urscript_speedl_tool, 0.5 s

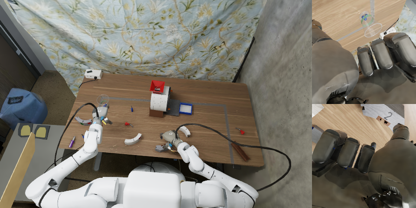R 67 1231 472, -14 99 1, 21 4 -98, 53, tips -43 -141 236, -38 -207 236, -9 -152 134, 12 -153 130, 32 -157 124. L -316 1138 622, -9 97 24, -31 -26 92, 95, tips -66 118 226, -70 232 225, -23 155 128, -2 156 126, 18 164 119. Camera 1329, 1 84 54, 100 -1 0

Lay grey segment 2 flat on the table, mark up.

speedl(in_tool([-0.011, 0.026, 0.007, -0.01, 0.20, -0.08]), a=5) # right
rq_move(104) # right
set_thumb([0.000, 0.000, 0.000]) # right
set_index([0.000, 0.000, 0.000]) # right
set_middle([0.000, 0.000, 0.000]) # right
set_ring([0.000, 0.000, 0.000]) # right
set_little([0.000, 0.000, 0.000]) # right
speedl(in_tool([0.000, 0.000, 0.000, 0.00, 0.00, 0.00]), a=5) # left
rq_move(0) # left
set_thumb([0.000, 0.000, 0.000]) # left
set_index([0.000, 0.000, 0.000]) # left
set_middle([0.000, 0.000, 0.000]) # left
set_ring([0.000, 0.000, 0.000]) # left
set_little([0.000, 0.000, 0.000]) # left
